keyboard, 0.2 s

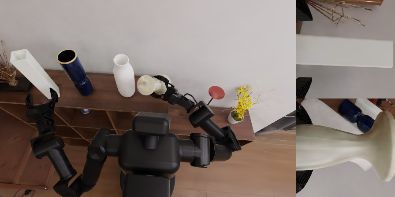R 29 802 561, -81 2 59, 44 -65 62, 77. L -604 801 510, -33 -17 93, 94 -4 33, 105. Camera 1358, 1 87 49, 100 -1 0

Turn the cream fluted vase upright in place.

R> r8 i13 l10 x41
